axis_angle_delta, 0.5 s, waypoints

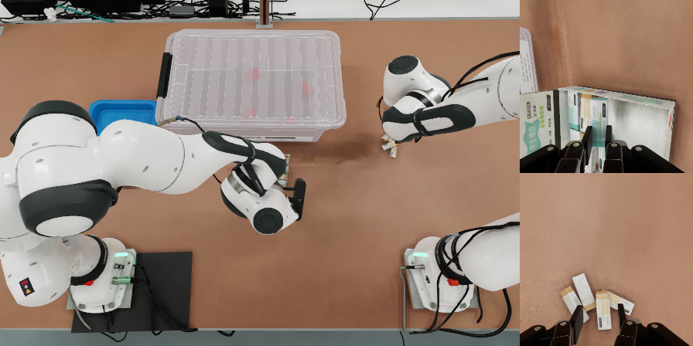R 411 -441 72, -9 -32 -94, -97 -17 15, 42. L 246 -14 46, 53 -7 -84, -84 11 -54, 18. Camera -82 21 1040, 35 1 -94, 0 -100 -1

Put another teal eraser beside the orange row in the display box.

right position: 0.0 0.0 0.0; rotation: 0.03 0.47 -0.88 0.1; gripper: 4.2
left position: 0.2 -0.3 -0.7; rotation: 0.18 0.21 -0.96 2.0; gripper: 0.0
